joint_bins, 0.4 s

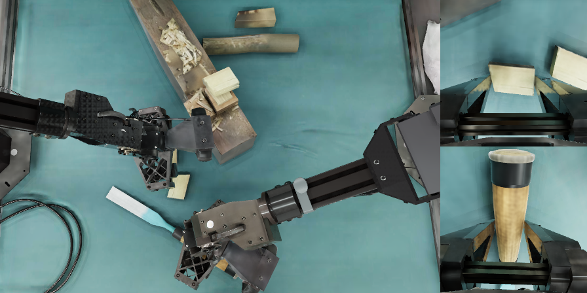R joints 17 39 -14 12 61 -137, -196 21 25, -20 2 -98, -85 50 18, 32. L joints -3 13 32 3 35 -12, -8 96 16, 3 -18 -98, -99 -12 -1, 48. Camera -148 1 797, 19 -1 -98, -2 -100 1

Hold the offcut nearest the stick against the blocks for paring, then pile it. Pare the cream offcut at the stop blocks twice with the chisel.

129 101 144 130 146 134 0 128 112 106 123 170 111 15
